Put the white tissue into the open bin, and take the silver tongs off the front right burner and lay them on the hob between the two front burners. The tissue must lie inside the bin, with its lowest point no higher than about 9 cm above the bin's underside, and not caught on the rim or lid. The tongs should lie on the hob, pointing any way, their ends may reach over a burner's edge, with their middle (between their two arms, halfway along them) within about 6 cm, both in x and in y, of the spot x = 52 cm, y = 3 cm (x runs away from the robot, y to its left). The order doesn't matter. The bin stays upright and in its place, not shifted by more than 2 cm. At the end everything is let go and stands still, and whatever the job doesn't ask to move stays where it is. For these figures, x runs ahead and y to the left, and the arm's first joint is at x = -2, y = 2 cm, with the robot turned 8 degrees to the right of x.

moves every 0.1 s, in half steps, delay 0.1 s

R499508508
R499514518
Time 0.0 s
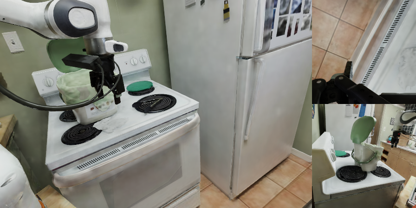C525 R448562394491600497419495559089e387478299

R500530536500502497491
R498542552502504496491
R495556568502506496485
R493564579502508496492
R492554570502508496493
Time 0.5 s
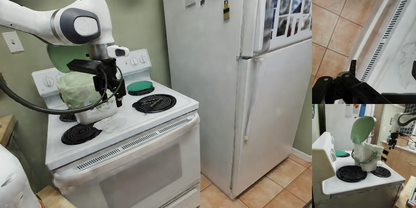C525 R449569402494600498419496559071e389476304

R494556573500508497489
R494556576502508496489
R495556581503508498491
R496560585502508496491
R497562586502508496491
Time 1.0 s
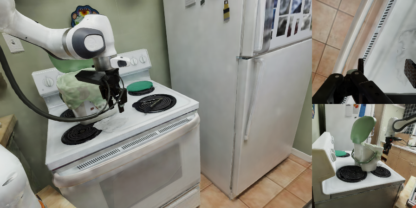C525 R447581413497600499421498562060e395475314

R499560582500508497491
R501562576500506497495
R505558565500506497495
R505552555500504497500
R506538543
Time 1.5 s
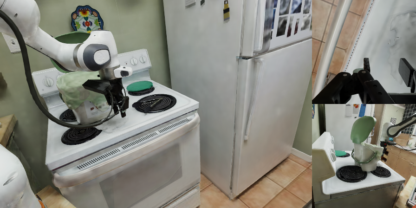C525 R446593424498600500423498564046e401475326

R506530533499504496500
R507524528
R504522525
R503520523
R503518520
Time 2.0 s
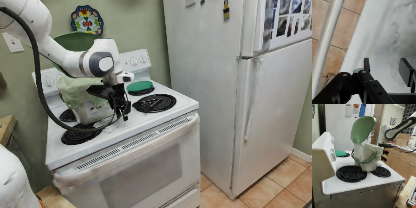C525 R447598427499600499424499565046e404476331

R504512518
R504512518
R504512515
R504512515
R503508513
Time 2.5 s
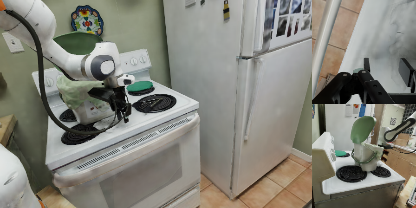C525 R447601427499600499424499565046e406476333

R503504513
R501500512
R501498512
R501498512
R501498512
R501498512
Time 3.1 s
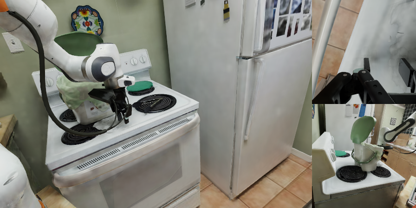C525 R447602428499600499424499565046e406476334

R501498512
R502500509
R502500506
R502500503
hold
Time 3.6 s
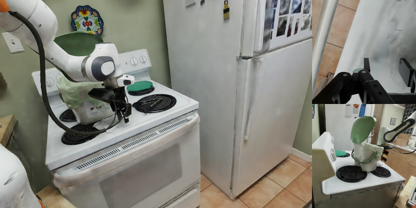C525 R447602429500600500424500565046e406476335

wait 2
R500506503
R498512504
R498512504
R497516502
R498518501
R498514501
R500516500
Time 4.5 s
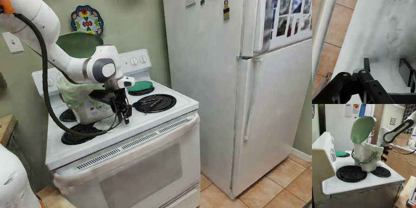C525 R447605430500600499424500565046e407477336

R499518498
R499516498
R498518497
R498518497
R499516496
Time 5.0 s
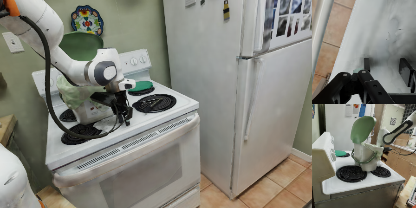C525 R447607430500600499424500565046e408477338

R498518494
R498522494
R497522492
R497526492
R500500500
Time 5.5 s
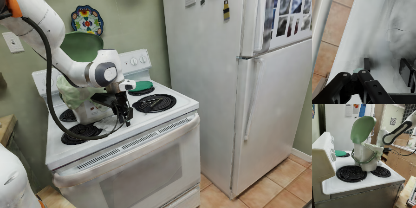C525 R447608431500600500424500565046e409478339

hold
hold
hold
R499502498500500500460
R499502498500500500460
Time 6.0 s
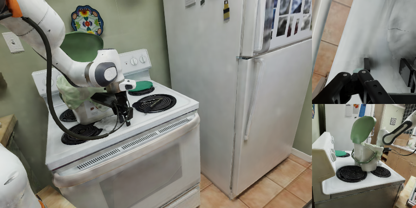C525 R447608431500600500424500565044e409478339

R499502498500500500460
R501504494498500501467
R501504492498500501477
R501506492498500501487
R501504492498500501491
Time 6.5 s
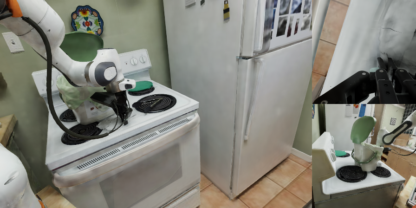C525 R447607432500600500424500565009e409478339

R501504492498500501491
R501504492498500501491
R501504492
R501504492
R501504492
R501504492
R501490492
R501474492
R501474492
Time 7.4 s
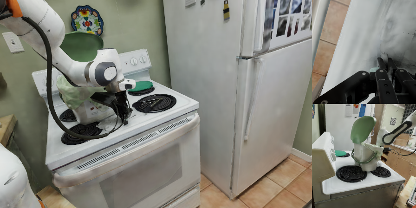C525 R447607431500600500424500565009e409478339

R501474494
R500476497
R500476500
R498476501
R498476501
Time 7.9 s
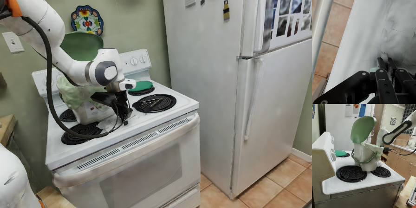C525 R447607431500600499424500565009e409478339

R498476501
R498476501
R498476501
R498478501
R498482501
